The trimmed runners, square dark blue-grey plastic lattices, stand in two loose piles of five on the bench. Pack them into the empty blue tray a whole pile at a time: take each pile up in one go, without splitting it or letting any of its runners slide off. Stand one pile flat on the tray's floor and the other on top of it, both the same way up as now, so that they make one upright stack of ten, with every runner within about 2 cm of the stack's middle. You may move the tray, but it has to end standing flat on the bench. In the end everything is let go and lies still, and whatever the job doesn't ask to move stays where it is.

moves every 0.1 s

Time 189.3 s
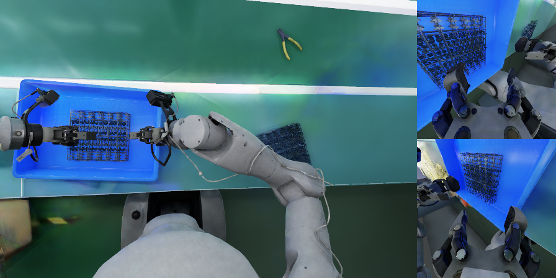C582 R472675257431572500572569500085e585642222 L436675258570571501571430501086e369603187

R536501498e533485495 L539500493500499499500
R537501499500499498500e533484495 L539500494
R538501499501498497500 L538500493500499499500
R536501498501498498500 L538500494
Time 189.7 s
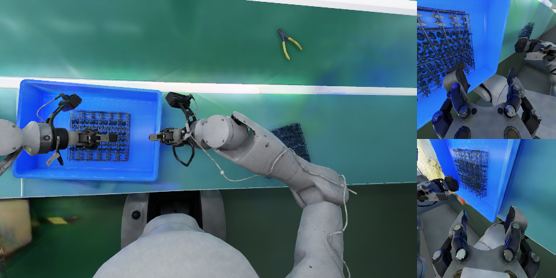C582 R487675256433574498574567503085e597637219 L450675257570571503571430503086e370607188

R536501499500498499500 L539500493500499499500
R536500498500498499500 L539499494
R537501498 L539499493500500499500
R536501498500498498500 L539499494500499499500
